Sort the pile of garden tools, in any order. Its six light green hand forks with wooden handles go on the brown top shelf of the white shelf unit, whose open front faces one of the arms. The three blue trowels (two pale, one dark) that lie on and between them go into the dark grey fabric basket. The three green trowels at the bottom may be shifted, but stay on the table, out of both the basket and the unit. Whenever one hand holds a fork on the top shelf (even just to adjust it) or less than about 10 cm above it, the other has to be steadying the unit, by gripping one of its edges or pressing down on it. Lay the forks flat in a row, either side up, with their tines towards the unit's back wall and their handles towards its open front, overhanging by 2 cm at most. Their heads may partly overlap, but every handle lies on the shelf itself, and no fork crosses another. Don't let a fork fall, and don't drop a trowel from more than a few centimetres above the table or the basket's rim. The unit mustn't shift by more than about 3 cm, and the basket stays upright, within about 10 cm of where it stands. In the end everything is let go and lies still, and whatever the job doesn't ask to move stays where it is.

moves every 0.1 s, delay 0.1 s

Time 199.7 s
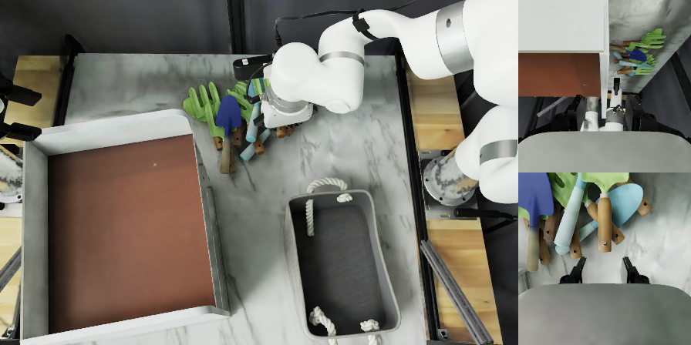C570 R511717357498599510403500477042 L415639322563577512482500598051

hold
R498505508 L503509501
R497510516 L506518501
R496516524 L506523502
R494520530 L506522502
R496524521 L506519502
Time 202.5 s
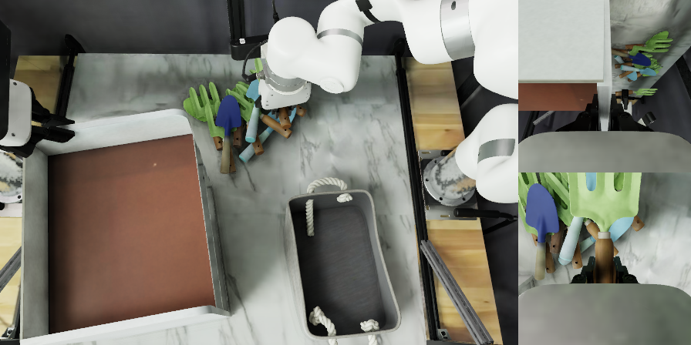C570 R509710364498599510403500478021 L420653323563577511482500598011

R500500500
hold
R499491497500496500490
R497481495500493500490
R492462490500488502490
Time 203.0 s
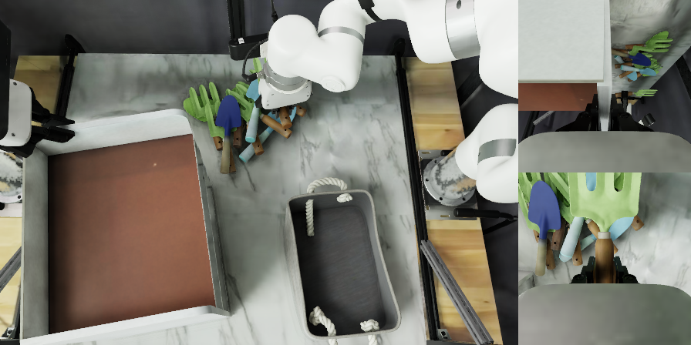C570 R509708363498599510404501474021 L420653323563577511482500598011

R491449486501483502490
R487438484502481504490
R486435482501479504490
R487433482501479503490
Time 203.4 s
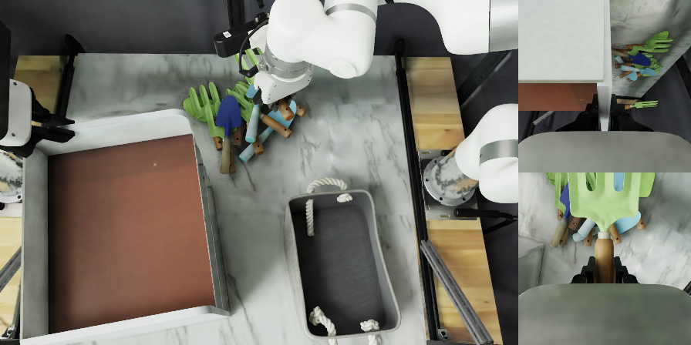C570 R506687357494599510414500449021 L420653323563577511482500598011

R487433482501479503490
R486433481501479504490
R486433481501479504490
R483439474501475504490
